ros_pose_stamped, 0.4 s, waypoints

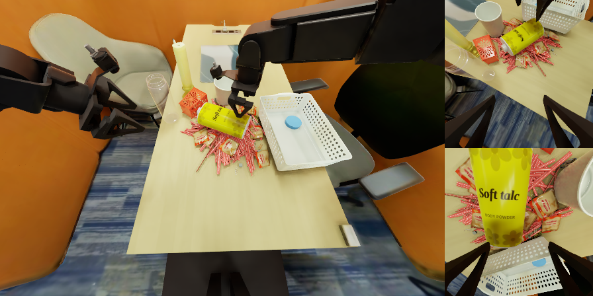R 577 -56 123, 1 0 -100, 94 -34 1, 99. L 464 226 187, 29 -55 -79, -88 -47 1, 81. Base. Camera 221 24 443, 51 -2 -86, -2 -100 1
right_pose: {position: {x: 0.5768, y: -0.0556, z: 0.1227}, orientation: {x: 0.818, y: 0.575, z: 0.002, w: 0.002}}
right_gripper: {position: 0.0987}
left_pose: {position: {x: 0.4636, y: 0.2262, z: 0.1868}, orientation: {x: 0.811, y: -0.485, z: 0.279, w: 0.170}}
left_gripper: {position: 0.0814}
base: {forward: 0.0000, left: 0.0000, turn_left: 0.000}

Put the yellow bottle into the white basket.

right_pose: {position: {x: 0.5648, y: 0.0019, z: 0.1155}, orientation: {x: 0.839, y: 0.545, z: -0.002, w: -0.009}}
right_gripper: {position: 0.1000}
left_pose: {position: {x: 0.4636, y: 0.2261, z: 0.1869}, orientation: {x: 0.811, y: -0.485, z: 0.279, w: 0.171}}
left_gripper: {position: 0.0816}
